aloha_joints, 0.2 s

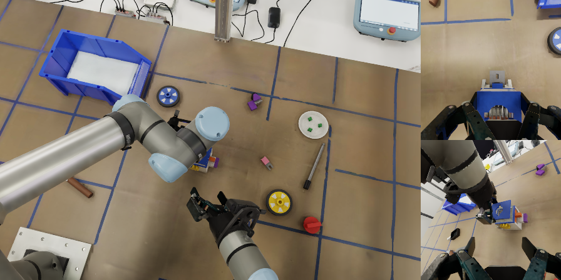R joints 92 -108 158 -188 -60 21, 347 -91 214, 62 52 -59, 14 -81 -57, 86. L joints -121 -117 -92 -68 104 -120, 478 0 114, 2 26 -96, 100 -4 0, 75. Camera 256 -122 972, 30 7 -95, 22 -98 0
[-2.120, -2.038, -1.610, -1.194, 1.818, -2.088, 0.85, 1.602, -1.893, 2.757, -3.278, -1.043, 0.358, 0.98]

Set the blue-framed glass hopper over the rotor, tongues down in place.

[-2.120, -2.038, -1.610, -1.193, 1.818, -2.084, 1.00, 1.602, -1.893, 2.757, -3.278, -1.043, 0.358, 0.99]
